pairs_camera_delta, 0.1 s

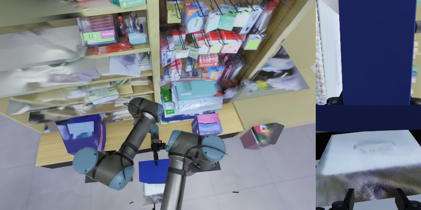R 8 759 1230, 0 -46 89, 100 -2 -2, 60. L -10 491 1325, 8 85 -51, -6 -51 -86, 66. Camera 1804, -2 -47 -88

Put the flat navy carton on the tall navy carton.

R: position x=+0 y=+0 z=+0 rotation rx=+0.0 ry=+0.0 rz=-0.1 grip=+1 | L: position x=+3 y=-16 z=-2 rotation rx=+0.0 ry=-1.3 rz=-2.3 grip=-40
